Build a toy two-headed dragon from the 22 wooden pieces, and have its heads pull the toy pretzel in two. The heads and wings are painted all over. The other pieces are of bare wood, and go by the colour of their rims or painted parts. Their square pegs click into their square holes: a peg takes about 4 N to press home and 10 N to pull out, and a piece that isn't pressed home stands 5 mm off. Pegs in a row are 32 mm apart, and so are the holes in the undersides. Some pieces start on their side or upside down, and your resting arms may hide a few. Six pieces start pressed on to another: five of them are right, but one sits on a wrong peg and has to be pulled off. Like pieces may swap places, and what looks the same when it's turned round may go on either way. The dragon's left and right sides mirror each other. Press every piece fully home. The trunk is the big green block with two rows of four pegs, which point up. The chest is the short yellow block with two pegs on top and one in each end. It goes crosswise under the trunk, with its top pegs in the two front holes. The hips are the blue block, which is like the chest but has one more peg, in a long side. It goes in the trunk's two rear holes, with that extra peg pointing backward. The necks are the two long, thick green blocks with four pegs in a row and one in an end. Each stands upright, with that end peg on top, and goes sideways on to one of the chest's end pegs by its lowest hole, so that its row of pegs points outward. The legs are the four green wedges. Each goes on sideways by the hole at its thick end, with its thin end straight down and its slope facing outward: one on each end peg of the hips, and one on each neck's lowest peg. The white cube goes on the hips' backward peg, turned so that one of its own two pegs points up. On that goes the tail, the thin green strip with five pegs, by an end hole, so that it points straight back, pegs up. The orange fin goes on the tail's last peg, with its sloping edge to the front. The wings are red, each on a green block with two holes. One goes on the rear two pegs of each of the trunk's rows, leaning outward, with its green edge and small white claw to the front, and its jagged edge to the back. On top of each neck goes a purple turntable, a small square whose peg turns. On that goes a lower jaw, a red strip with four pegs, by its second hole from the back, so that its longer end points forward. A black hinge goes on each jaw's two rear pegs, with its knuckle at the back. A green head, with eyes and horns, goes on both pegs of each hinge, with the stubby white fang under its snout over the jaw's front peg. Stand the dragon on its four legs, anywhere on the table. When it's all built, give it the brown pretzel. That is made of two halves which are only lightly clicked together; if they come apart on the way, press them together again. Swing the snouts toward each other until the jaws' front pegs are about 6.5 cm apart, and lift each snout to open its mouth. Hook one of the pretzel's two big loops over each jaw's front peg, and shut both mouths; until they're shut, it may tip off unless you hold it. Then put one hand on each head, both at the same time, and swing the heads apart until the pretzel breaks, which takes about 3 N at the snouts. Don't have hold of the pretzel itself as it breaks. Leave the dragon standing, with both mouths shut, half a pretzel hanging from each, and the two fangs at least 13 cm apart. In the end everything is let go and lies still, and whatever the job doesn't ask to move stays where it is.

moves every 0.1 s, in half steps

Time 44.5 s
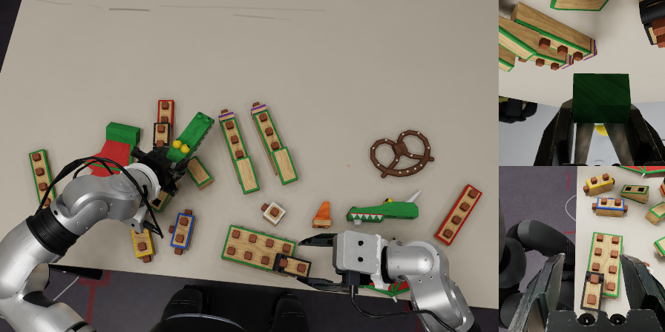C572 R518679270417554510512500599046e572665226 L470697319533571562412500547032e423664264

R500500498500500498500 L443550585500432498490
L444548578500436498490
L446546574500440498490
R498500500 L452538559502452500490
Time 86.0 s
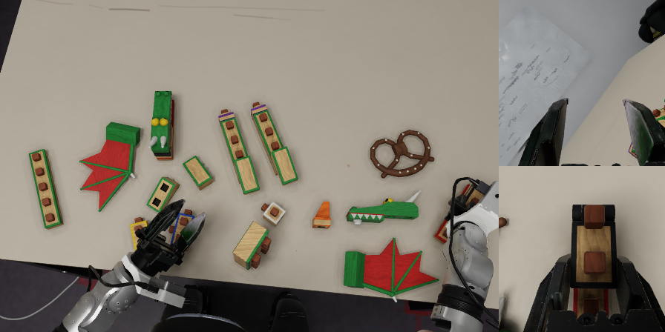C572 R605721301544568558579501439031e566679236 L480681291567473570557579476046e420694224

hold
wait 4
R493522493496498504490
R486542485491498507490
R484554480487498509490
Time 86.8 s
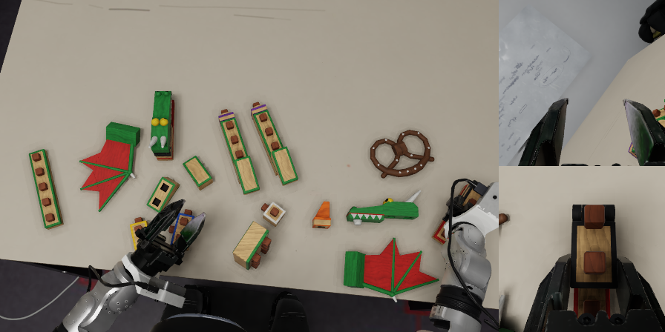C572 R604722301543569559580502440032e566680236 L480681291567473570557579476046e420694224

R479568470479498512490
R479562472481498512490
R479554472481498510490
R477558470481498510490
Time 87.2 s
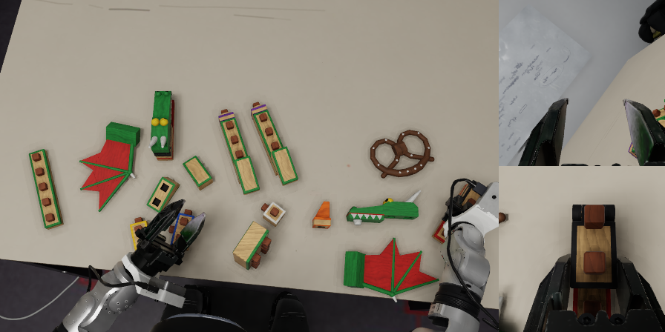C572 R604723301543569558580502440032e566680237 L480681291567473570557579476046e420694224

R477556470481498510490
R477556470481498512490
R490524485492500505490
R504492500504500498490
R502496498
R502502496
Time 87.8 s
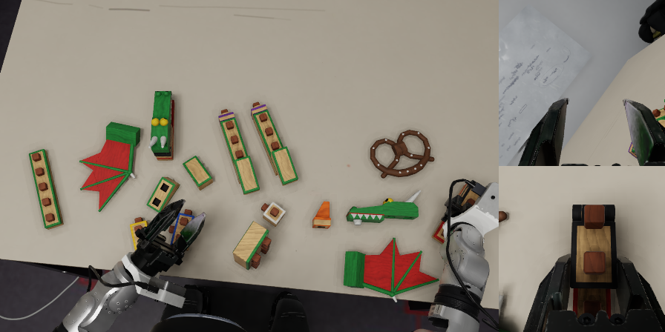C572 R604723301542569559580502440032e566680237 L480681291567473570557579476046e420694224

R502504496
R502504496
R502504496
R502504496
R502504496
R502504496
R502504496
R502504496
R500504496
R500504496
R500504498498500500515
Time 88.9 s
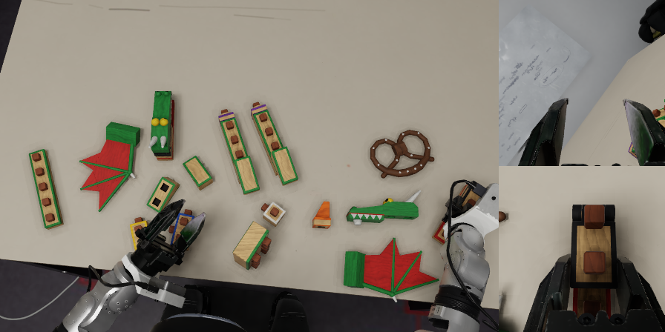C572 R604723301543568559580502440032e566680236 L480681291567473570557579476046e420694224

R500504498498500500515
R500502498498500500513
R499492506
R499490508
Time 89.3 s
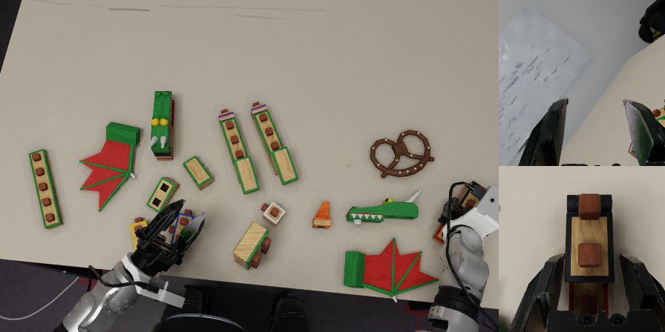C572 R604725300543570557580501440045e566681236 L480681291567473570557579476046e420694224

R499490508
R501492506
R498488502
R496486496
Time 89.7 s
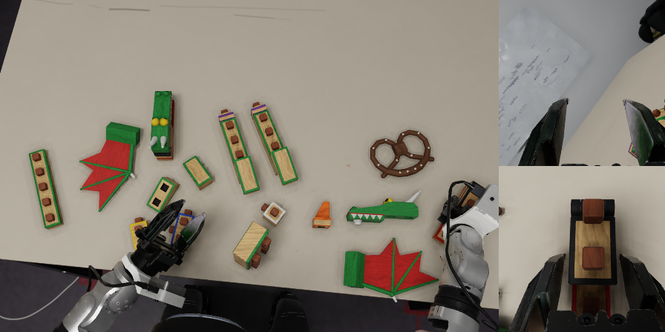C572 R604724300543570558580501440045e566680236 L480681291567473570557579476046e420694224

R488476485
R482470478
R474460479 L500500502496500500500
R468458481 L500500502492502503500
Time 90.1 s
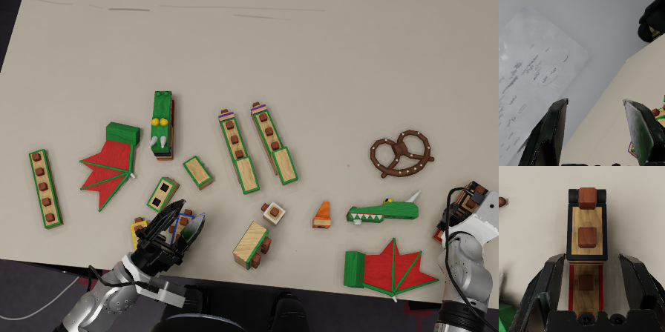C572 R602721296544570557580499440045e567680230 L480681291567474570556579476046e420694224

R462462484502496504500 L504500504484506504500
R458466486502492504500 L506498503478508502500
R446472488502488504500 L511498507462514506500
R434476485500484502500 L513498509449520510500
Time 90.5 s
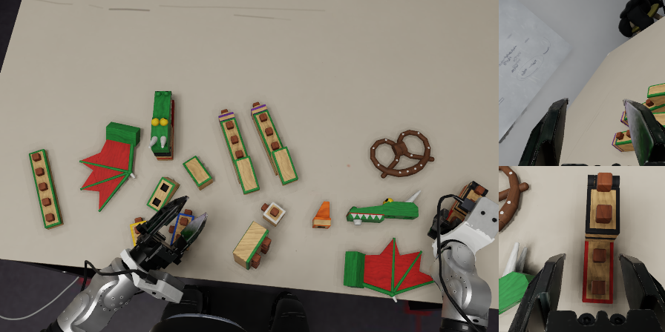C572 R595716293541570558582500443045e568679224 L481681291570485569552577464046e418692226

R424480488500482502500 L517498508439524511500
R423484490500480502500 L517500506435524509500
R421488490500478502500 L515502504433522509500
R416492489498476504500 L513502505431522509500
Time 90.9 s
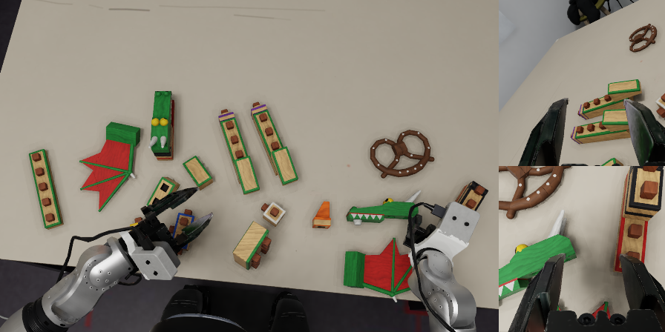C572 R580713290532571563589499455045e568679219 L485680293581516556538559429046e415685239

R412496489498474504500 L513502505429520510500
R408500490498474504500 L509504507427516512500
R404506488498472502500e487526493 L509508505425516512500
R400512485498470502500e485530496 L509508505423514512500
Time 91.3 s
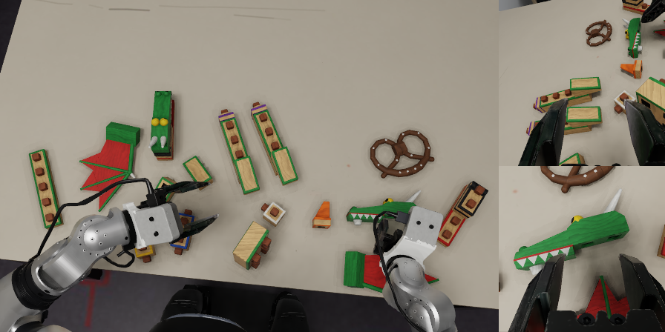C572 R564713289520572567595501470045e567681217 L488678293585540535524530408046e417676253

R400518483498470500500 L509508507423514512500
R404518484500472498500 L507506509423512514500
R402526482500472500500 L507504511423512516500
R402526482502474500500 L507500513426512518500
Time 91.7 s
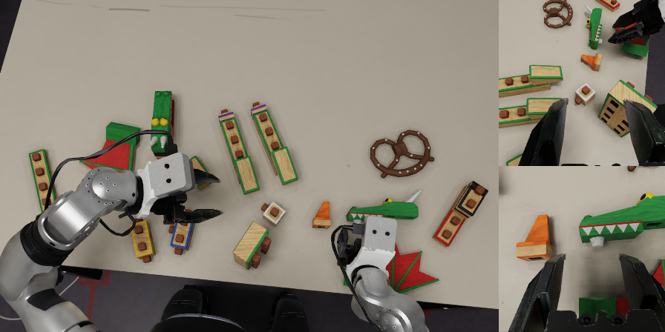C572 R547716287508571570599502487045e564686218 L491677293583555505512491401046e424667265

R410530486502478500500 L506500517431510517500
R417532491502480500500 L503500524440506519500
R448530500500488500500 L498500520463500512500
R474524503500494498500 L494500517483496506500
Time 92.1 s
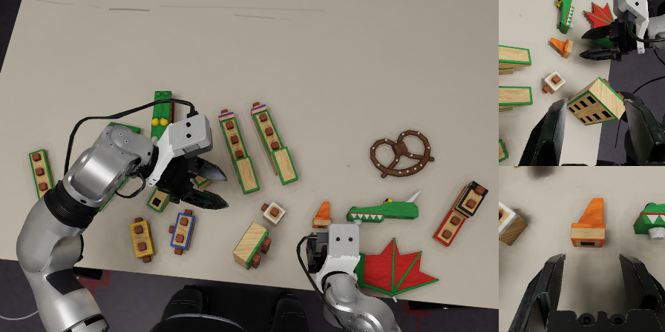C572 R535720286501570571600502497045e560691219 L492677295578560482508462408046e433660273

R494516503 L493496511496494500500
R498510500 L497490508
R498506498 L499488506
R496504498 L499488506
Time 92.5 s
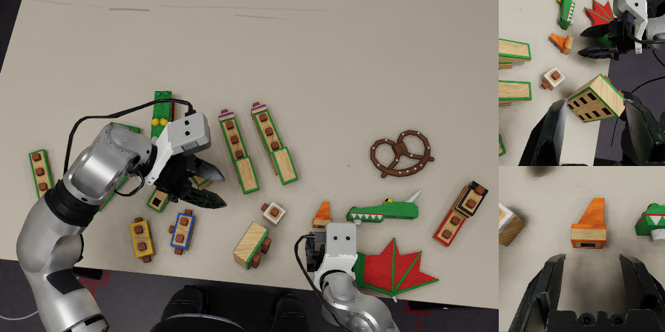C572 R535721287502570571600500497045e560692219 L491678295577561482510459409046e433660273

R496504496 L499488506
R498506496 L501490506
R498504498 L500494504
hold
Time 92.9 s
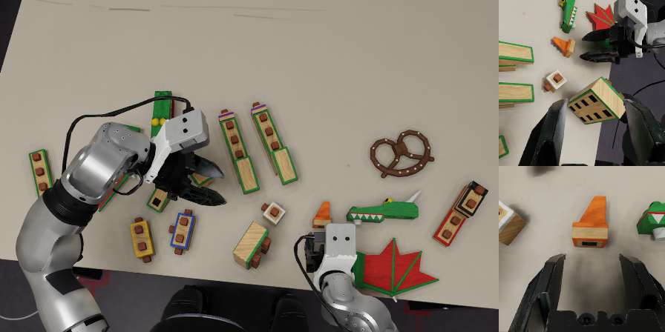C572 R535721287501570571600501497045e559692219 L491677296578560483511460409046e433660273

hold
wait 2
R499508508502504504500
R500516516505508506500
R502514518504508504500
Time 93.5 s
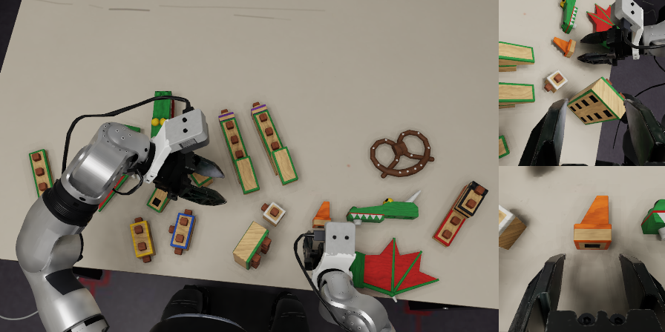C572 R535723288502570572600503494045e558694220 L491677296578560483511460409046e433660273

R504512516
R502512516
R501514514
R501510512
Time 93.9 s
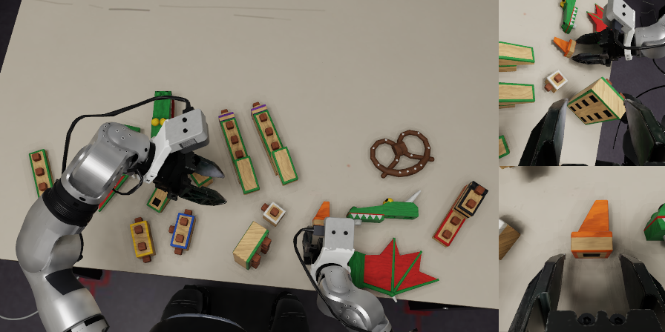C572 R535725290502569572600503493045e557695221 L491676296578560483511460409046e433660273

R501508512
R499508512
R501508510
R501506508
